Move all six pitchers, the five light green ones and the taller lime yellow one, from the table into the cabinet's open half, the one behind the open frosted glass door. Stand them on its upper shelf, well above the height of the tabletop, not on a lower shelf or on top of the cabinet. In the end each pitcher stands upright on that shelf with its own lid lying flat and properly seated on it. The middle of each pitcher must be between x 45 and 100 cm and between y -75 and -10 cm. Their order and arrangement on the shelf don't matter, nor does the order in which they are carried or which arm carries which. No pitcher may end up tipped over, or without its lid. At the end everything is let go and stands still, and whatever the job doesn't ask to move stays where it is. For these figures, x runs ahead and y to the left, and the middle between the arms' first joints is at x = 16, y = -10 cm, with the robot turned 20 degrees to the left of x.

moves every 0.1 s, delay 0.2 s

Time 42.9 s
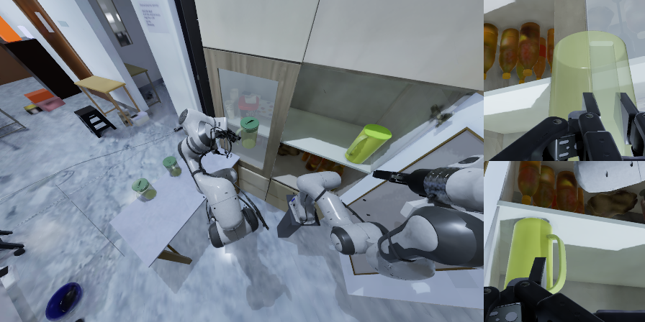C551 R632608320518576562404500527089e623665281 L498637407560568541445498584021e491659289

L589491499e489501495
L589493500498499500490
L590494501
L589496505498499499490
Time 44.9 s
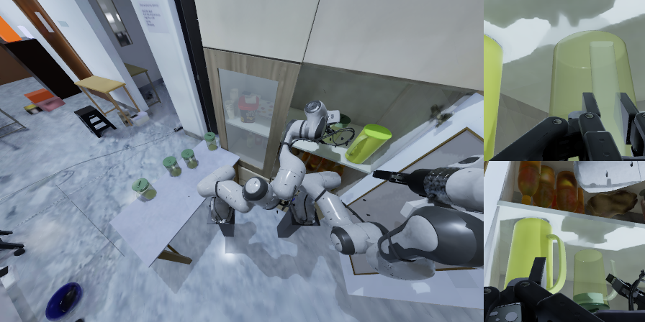C551 R632608320518576562404500527089e623665281 L641646431563570535452499588021e526649327

L562501534499497500490
L548505532499497499490
L538509530499497499490
L524518523500497500490
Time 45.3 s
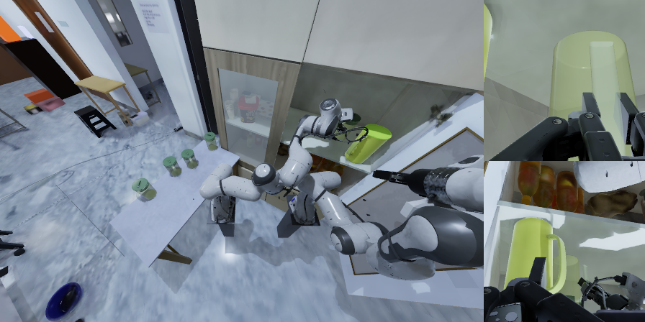C551 R632608320518576562404500527089e623665281 L658648439563570535452499588021e533650344

L515526517500497500490
L508527512500496500490
L504527510500496501490
L500521511501495501490
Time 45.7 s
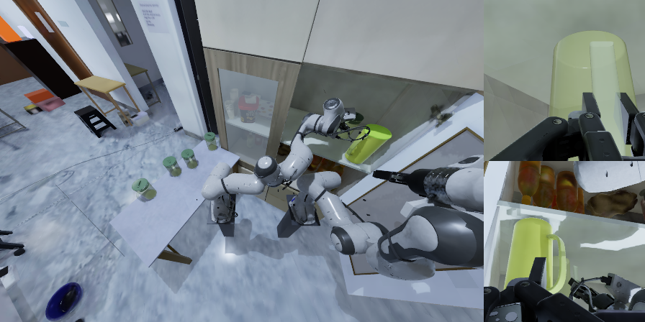C551 R632608320518576562404500527089e623665281 L666652443564570533453501588021e536652355

L498516512501495501490
L497512512501495501490
L496510512501495500490
L496510512501495500490
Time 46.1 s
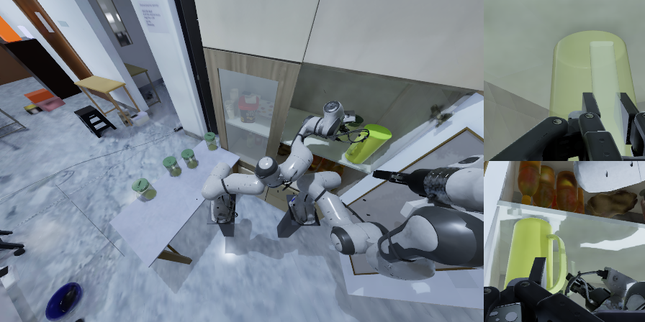C551 R632608320518576562404500527089e623665281 L667654443564570533453501588021e537653355

L496510512501495501490
L496510511501496501490
L496508509501496501490
L496507506
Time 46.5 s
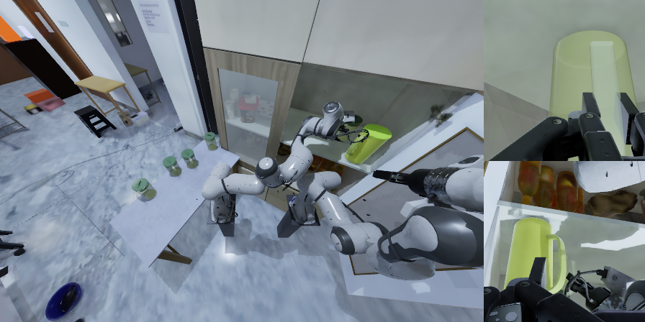C551 R632608320518576562404500527089e623665281 L667655444564569534452501588021e537654355

L496506504
L497505502
L497505502
L497505501
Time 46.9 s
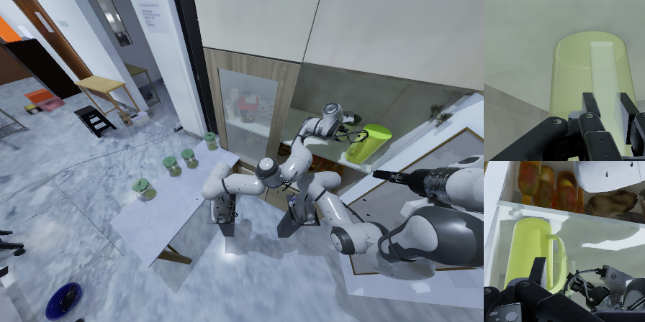C551 R632608320518576562404500527089e623665281 L667656445563569536450501587021e537654355

L497505501
L497505500
L498505500
L498505500
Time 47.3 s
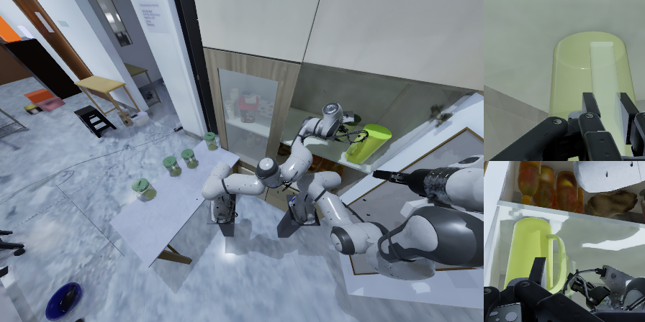C551 R632608320518576562404500527089e623665281 L666656446563569536449501586021e537655355

L498505500
L498505500
L498505500
L498505500
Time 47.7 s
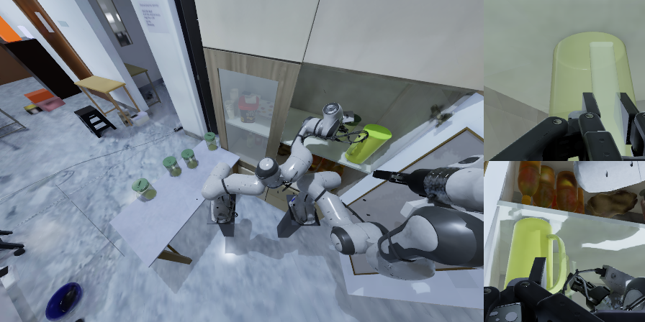C551 R632608320518576562404500527089e623665281 L666656446563569537449500586021e537655354

L498505500
L498505500
L498505500499501501531
L498505500499501501531
L498505500499501501531
L501498499500501500523
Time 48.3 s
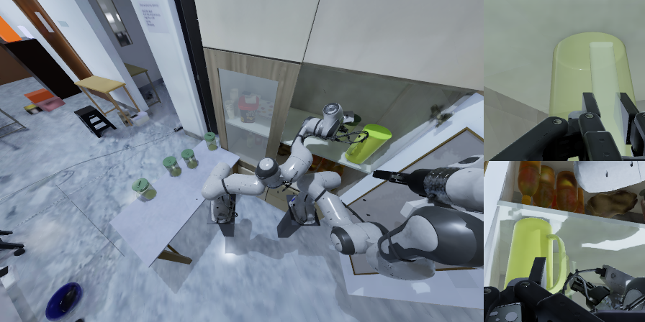C551 R632608320518576562404500527089e623665281 L666657446562569537449500586025e537655354

L503491496500502498514
L503488495500502498505
L503489495
L503491496
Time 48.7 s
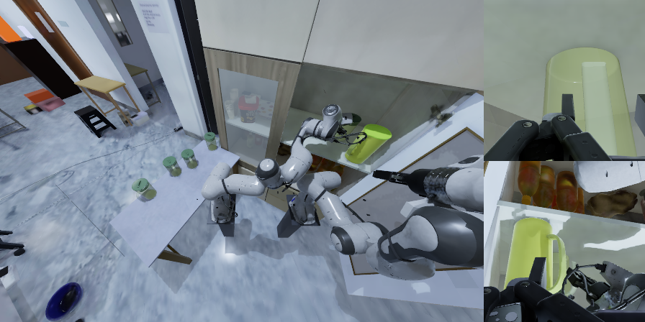C551 R632608320518576562404500527089e623665281 L665659447560570538448499585052e537656354

L503493496
L503495498
L503498498
L503500499
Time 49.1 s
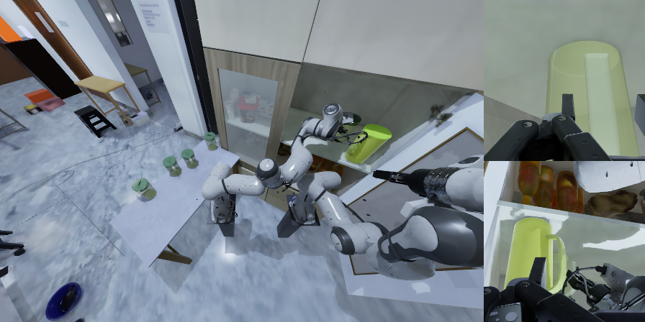C551 R632608320518576562404500527089e623665281 L665657446561570537449499586052e537655354

L502501500
L502502500
L501502501
L489496496
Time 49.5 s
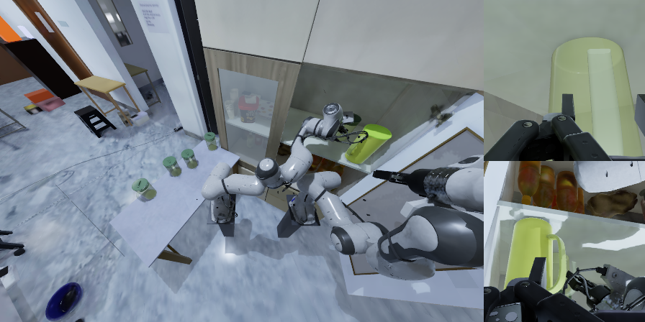C551 R632608320518576562404500527089e623665281 L666657446562570537449499586052e537655354

L477490491499499500500
L448484482498495502500
L422482474497492504500
L392484468496488507500
